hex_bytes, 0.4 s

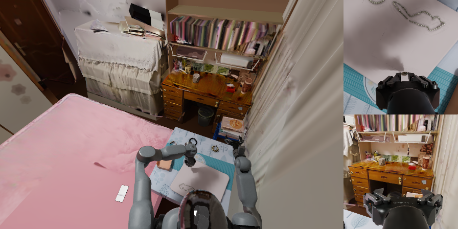R 476 1051 688, 11 24 96, 99 0 -11, 102. L 124 1279 513, 9 100 -2, -99 8 -7, 20. Camera 1332, -2 75 66, 100 3 0

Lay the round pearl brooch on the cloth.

8008008008008008000009A89937D5934631D4AFFF
